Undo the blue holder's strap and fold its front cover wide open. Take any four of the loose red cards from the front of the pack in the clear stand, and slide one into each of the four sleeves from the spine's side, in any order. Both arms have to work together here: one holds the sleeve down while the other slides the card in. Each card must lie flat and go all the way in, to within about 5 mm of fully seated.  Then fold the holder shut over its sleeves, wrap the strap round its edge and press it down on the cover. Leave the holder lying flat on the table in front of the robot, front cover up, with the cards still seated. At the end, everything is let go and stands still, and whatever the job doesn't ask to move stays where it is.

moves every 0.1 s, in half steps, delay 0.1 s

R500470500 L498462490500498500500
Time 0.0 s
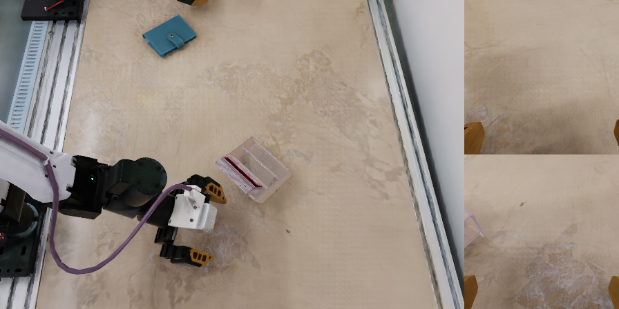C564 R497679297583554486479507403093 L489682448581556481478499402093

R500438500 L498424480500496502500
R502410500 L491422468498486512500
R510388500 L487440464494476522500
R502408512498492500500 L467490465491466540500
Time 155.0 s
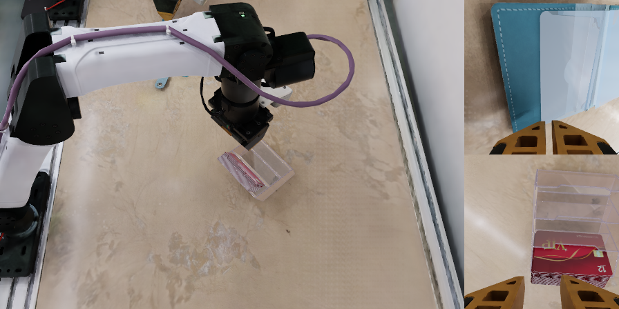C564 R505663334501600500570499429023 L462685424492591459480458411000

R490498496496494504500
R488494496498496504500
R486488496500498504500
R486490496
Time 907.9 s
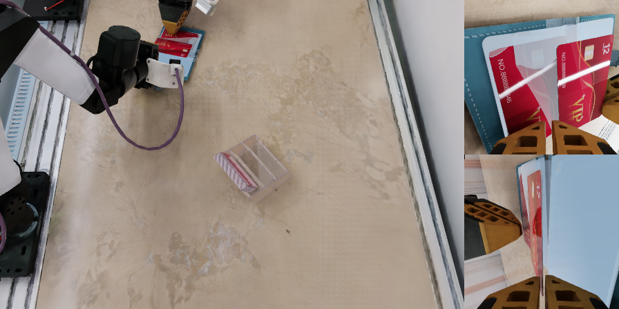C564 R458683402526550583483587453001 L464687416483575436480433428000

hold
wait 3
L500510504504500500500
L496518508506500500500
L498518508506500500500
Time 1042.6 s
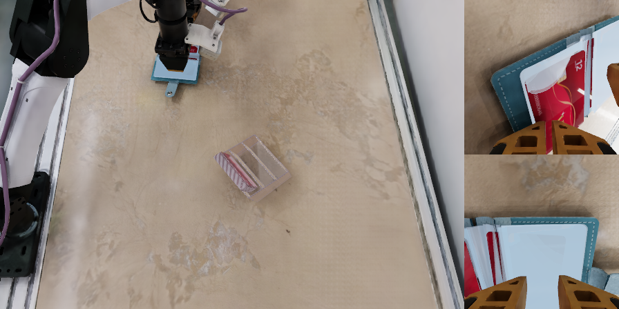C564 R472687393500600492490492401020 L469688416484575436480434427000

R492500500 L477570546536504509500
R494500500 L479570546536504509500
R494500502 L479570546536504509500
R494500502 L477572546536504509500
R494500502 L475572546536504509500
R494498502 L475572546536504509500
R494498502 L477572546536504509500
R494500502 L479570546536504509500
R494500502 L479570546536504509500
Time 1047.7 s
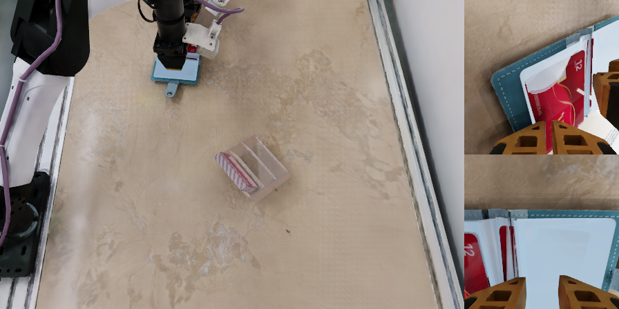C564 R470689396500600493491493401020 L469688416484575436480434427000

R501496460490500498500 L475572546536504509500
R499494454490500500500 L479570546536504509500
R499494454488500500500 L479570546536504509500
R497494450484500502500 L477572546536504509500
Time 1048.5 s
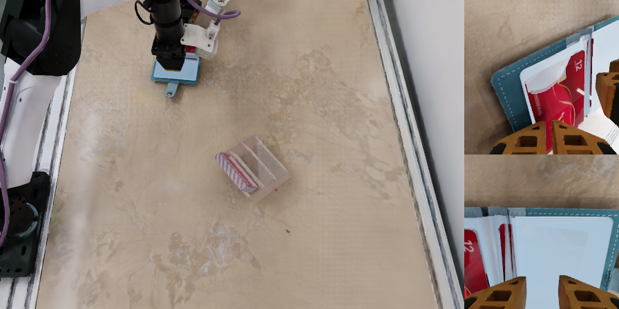C564 R470689395502600497491497400020 L469688416484575436480434427000

R493496448482500506500 L477572546536504509500
R489496448480500508500 L475572546536504509500
R489496448480500508500 L477572546536504509500
R491496450482500508500 L479570546536504509500
R491496448482500508500 L479570546536504509500
R491496448480500508500 L477572546536504509500
R491496448480500508500 L475572546536504509500
R491496450482500508500 L475572546536504509500
R491496448482500508500 L477572546536504509500
R491496448482500508500 L479570546536504509500
R491494446482500508500 L479570546536504509500
R493494444484500506500 L477572546536504509500
R493494440484500506500 L475572546536504509500
R493494436482500506500 L475572546536504509500
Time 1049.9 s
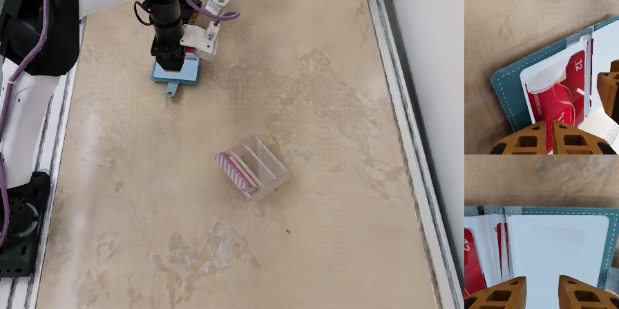C564 R470689395502600497491497400020 L469688416484575436480434427000

R495494438482500506500 L477572546536504509500
R495494440482498506500 L479570546536504509500
R495494442484498506500 L479570546536504509500
R495494444484498506500 L477572546536504509500
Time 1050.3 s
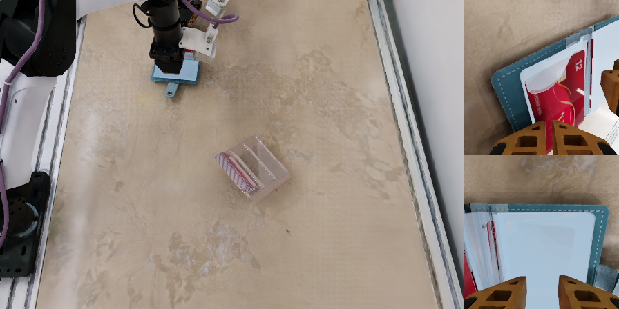C564 R469689393502600497490497401020 L469688416484575436480434427000

R493496446482500506500 L475572546536504509500
R491496448482500508500 L475572546536504509500
R491496450482500508500 L477570546536504509500
R491496450482500508500 L479570546536504509500
R493496450482500508500 L479570546536504509500
R493496450482500508500 L477572546536504509500
R491496450482500508500 L475572546536504509500
R493496450482500508500 L475572546536504509500
R493496450482500508500 L479570546536504509500
R493496450482500508500 L479570546536504509500
R491496446476500508500 L477570546536504509500
R491496442470500507500 L475572546536504509500
R491496440468500507500 L475572546536504509500
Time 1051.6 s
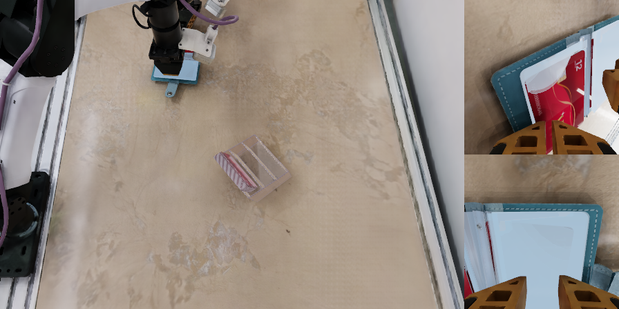C564 R469689391502600496490496401020 L469688416484575436480434427000

R495496448470500505500 L477572546536504509500
R501494458478498504500 L479570546536504509500
R503492458482498502500 L479570546536504507500
R507494462486498500500 L477572546536504509500
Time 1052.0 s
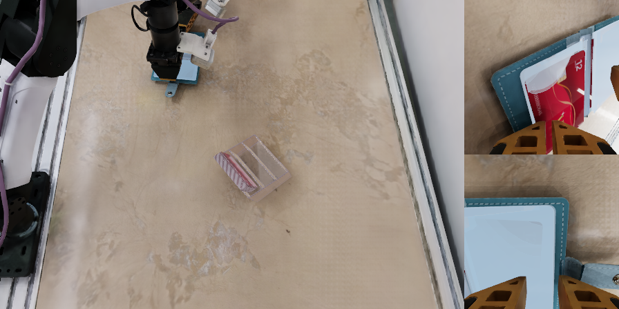C564 R468688387499599488490488401020 L469688416484575436480434427000

R511494462488498500500 L477572546536504509500
R509494458488498500500 L479570546536504509500
R509494454488498498500 L477572546536504509500
R509494448488498498500 L477572546536504509500
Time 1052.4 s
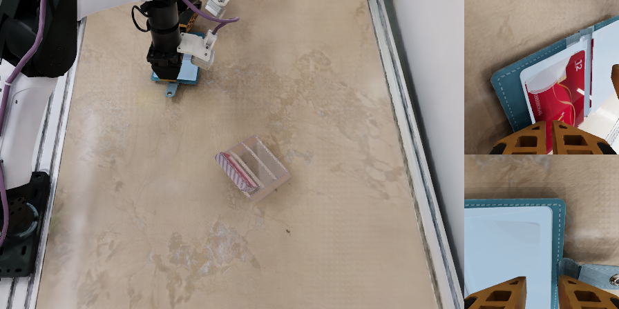C564 R468688387499599488490488401020 L469688416484575436480434427000

R507494444488498500500 L477572546536504509500
R507494444488498500500 L477570546536504509500
R507494444486498500500 L477572546536504509500
R505494446484498502500 L477572546536504509500
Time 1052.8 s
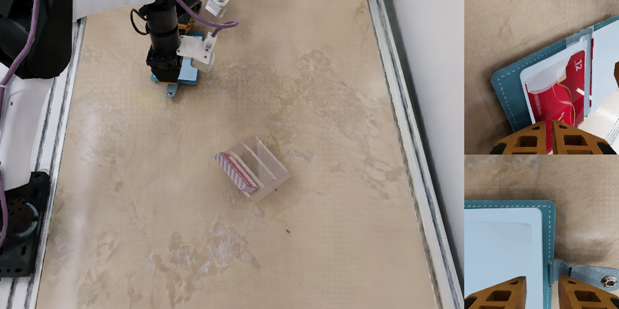C564 R468688385500599490490490401020 L469688416484575436480434427000

R505494446484498502500 L477572546536504509500
R503496446482500504500 L477570546536504509500
R499496446482500506500 L479570546536504509500
R499496446482502506500 L479570546536504509500
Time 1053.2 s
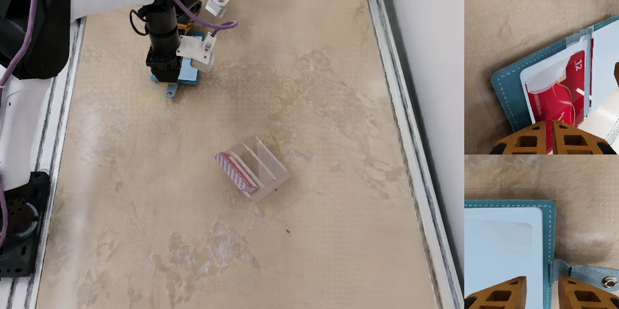C564 R468688385501600491491491401020 L469688416484575436480434427000

R499496446482500506500 L477572546536504509500
R499496446482500506500 L475572546536504509500
R499496446482500506500 L475572546536504509500
R499496446482500506500 L477572546536504509500
R499496446480500506500 L479570546536504509500
R499496446480500506500 L479570546536504509500
R499496446482500506500 L477572546536504509500
R499496446482500506500 L475572546536504509500
R501490464488502504500 L475572546536504509500
R500486480494502504500 L477570546536504509500
R502476488498502504500 L479572546536504509500
R502468494504502502500 L479570546536504509500
R500458486504500504500 L477572546536504509500
R496450480504498504500 L475572546536504509500
R494438476506498506500 L475572546536504509500
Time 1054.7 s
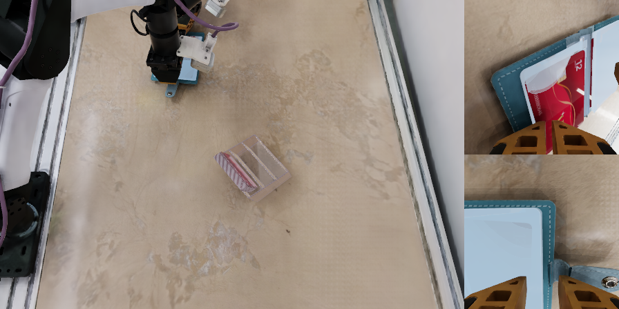C564 R468688385500600492490492401020 L469688416484575436480434427000

R490428474506498504500 L479570546536504509500
R490434480506496504500 L479570546536504509500
R488446490506496502500 L477570546536504509500
R494458502508496500500 L475572546536504509500
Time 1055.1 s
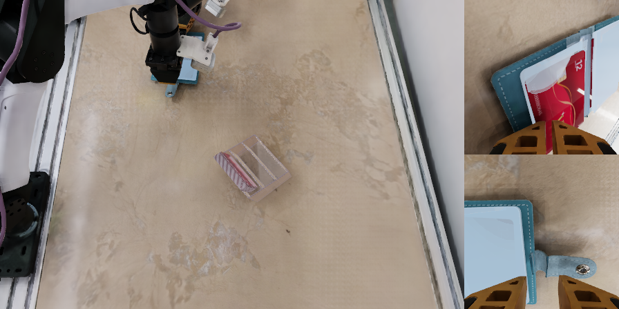C564 R468684382498600492489492401020 L469688416484575436480434427000

R500466506508498498500 L475572546536504509500
R500466508508498498500 L477570546536504509500
R500466508508496498500 L479570546536504509500
R500466508508496498500 L479570546536504509500
R500466508508498498500 L477572546536504509500
R500466508508498498500 L475572546536504509500
R500466508508496498500 L475572546536504509500
R500466508508496498500 L477570546536504509500
R500466508508496498500 L479570546536504509500
R500466508508498498500 L479570546536504509500
R500466508508498498500 L477572546536504509500
R500466508508498498500 L475572546536504509500
R500466508508498498500 L475572546536504509500
R500466508508498498500 L477570546536504509500
R500470506506498498500 L479570546536504509500
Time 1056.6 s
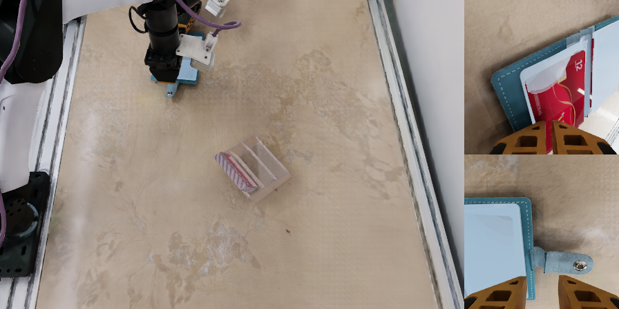C564 R468682382498600492489492401020 L469688416484575436480434427000

R500478506 L479570546536504509500
R502488504 L477572546536504509500
R502494506 L475572546536504509500
R502496506 L475572546536504509500
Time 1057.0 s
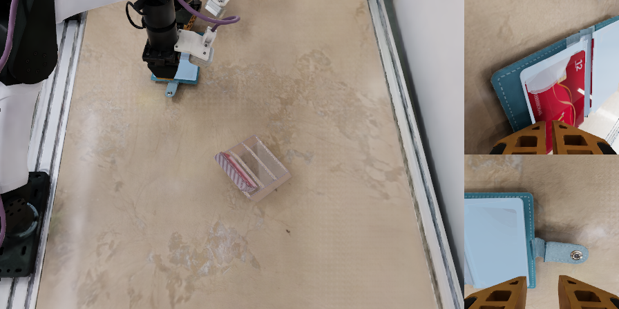C564 R468680382499600494490494401020 L469688416484575436480434427000

R502496506 L477572546536504509500
R502496506 L479570546536504509500
R502496506 L479570546536504509500
R502496506 L477572546536504509500
R502496506 L475572546536504509500
R502496506 L475572546536504509500
R502498506 L479570546536504509500
L479570546536504509500
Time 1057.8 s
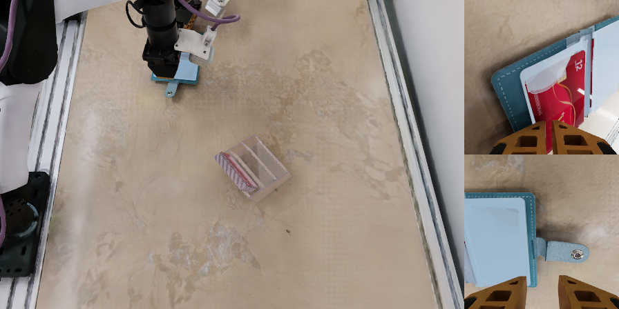C564 R468679383499600494490494401020 L469688416484575436480434427000

L477572546536504509500
L475572546536504509500
L475572546536504509500
R502468476 L479570546536504509500
R503434450500498500500 L479570546536504509500
R517418432500488500500 L477570546536504509500
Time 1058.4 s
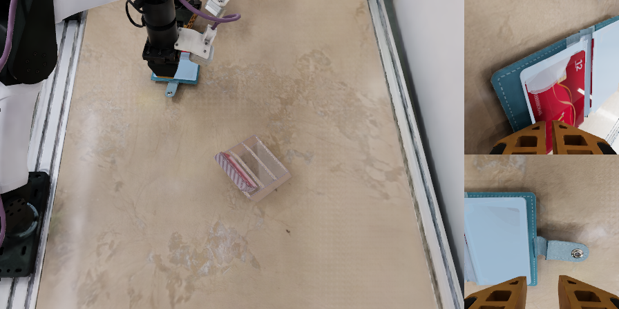C564 R468677382499600495490495401020 L469688416484575436480434427000

R531418421500480498500 L475572546536504509500
R545448421498468502505 L475572546536504509500
R551476425496458504505 L477570546536504509500
R539494445496462504500 L479570546536504509500
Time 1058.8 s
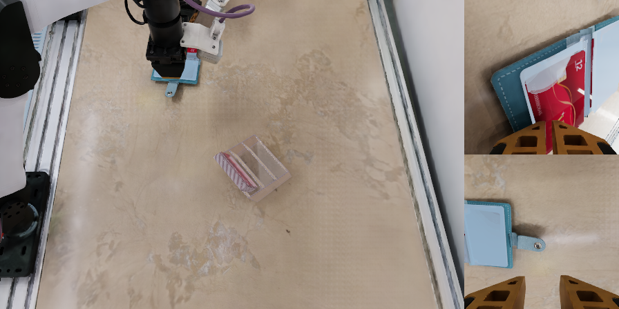C564 R474665371501600497498497400024 L469688416484575436480434427000

R541500447498456506500 L479570546536504509500
R547502447500452506500 L477572546536504509500
R539502461500460506500 L475572546536504509500
R547506453500460506507 L475572546536504509500
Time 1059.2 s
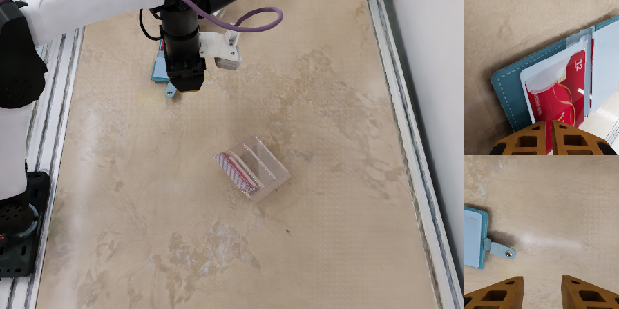C564 R482662362500600498517498401025 L469688416484575436480434427000

R549510451498454506507 L477572546536504509500
R541516459498460508500 L479570546536504509500
R547522451496458508500 L479570546536504509500
R549526447496456510500 L477572546536504509500
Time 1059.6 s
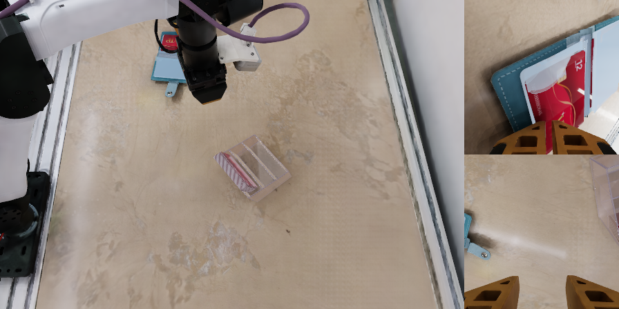C564 R490658355503600500534499406031 L469688416484575436480434427000

R543526457496460510500 L475572546536504509500
R547524453498458510507 L475572546536504509500
R547524451498454510507 L479570546536504509500
R541528459498460510500 L479570546536504509500
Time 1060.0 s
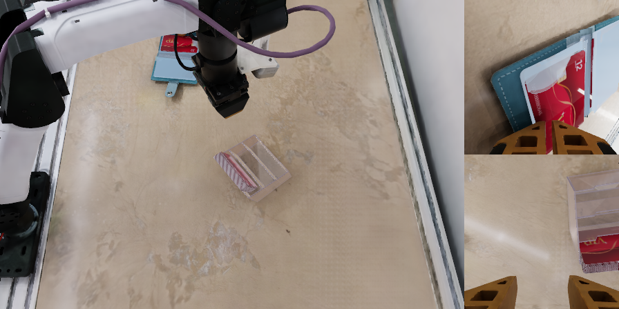C564 R498656347503600500551498414036 L469688416484575436480434427000

R537536457498468508500 L477572546536504509500
R531542465498474508500 L475572546536504509500
R531544469500478506500 L475572546536504509500
R526544478500484506500 L479570546536504509500
